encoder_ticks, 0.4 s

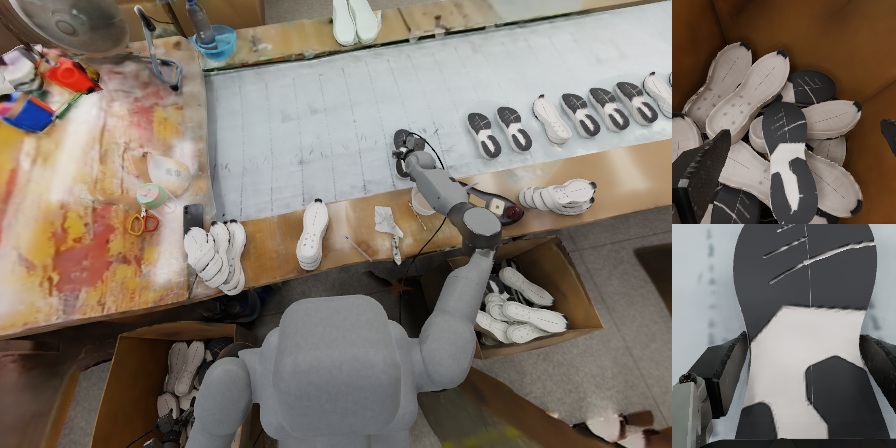R joints 14 56 -72 46 111 -22 18, 804 -340 -23, 64 -7 -76, -11 -99 0, 73. L joints -57 65 126 -51 -54 -21 43, -125 605 -257, 59 16 -79, 40 -91 11, 91. Camera 44 -2 1119, 37 -2 -93, -6 -100 0
2206,2689,1229,2567,3309,1794,2258,73,1400,2786,3478,1473,1436,1808,2535,91

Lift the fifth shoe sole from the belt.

2217,2678,1233,2586,3313,1785,2270,52,1423,2788,3469,1452,1428,1812,2544,90
